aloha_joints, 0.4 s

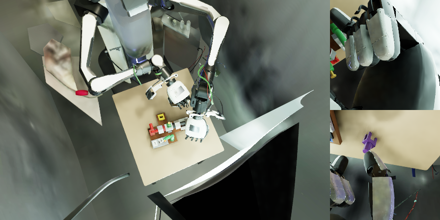R joints -20 -101 49 -94 -78 30, 380 104 87, 5 58 -81, -96 -19 -19, 27, tips 43 100 66, 46 47 72, 22 75 5, 35 74 -9, 46 75 -28. L joints 7 -76 83 8 30 67, 531 118 104, -38 -23 -90, 82 -53 -21, 35, tips 38 -104 73, 39 -44 75, 22 -73 14, 36 -74 -2, 51 -73 -16. Camera 766 -135 1452, -26 10 -96, 37 93 0
[0.116, -1.333, 1.442, 0.145, 0.519, 1.175, 0.37, 0.038, -0.104, 0.073, 0.039, -0.044, 0.075, 0.022, -0.073, 0.014, 0.036, -0.074, -0.002, 0.051, -0.073, -0.016, -0.345, -1.764, 0.857, -1.642, -1.366, 0.522, 0.29, 0.043, 0.100, 0.066, 0.046, 0.047, 0.072, 0.022, 0.075, 0.005, 0.035, 0.074, -0.009, 0.046, 0.075, -0.028]

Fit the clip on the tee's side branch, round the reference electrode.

[0.116, -1.333, 1.442, 0.145, 0.519, 1.175, 0.43, 0.038, -0.104, 0.073, 0.039, -0.044, 0.075, 0.022, -0.073, 0.014, 0.036, -0.074, -0.002, 0.051, -0.073, -0.016, -0.371, -1.711, 0.829, -1.633, -1.345, 0.814, 0.36, 0.043, 0.099, 0.066, 0.046, 0.048, 0.071, 0.022, 0.075, 0.005, 0.035, 0.074, -0.009, 0.046, 0.075, -0.028]
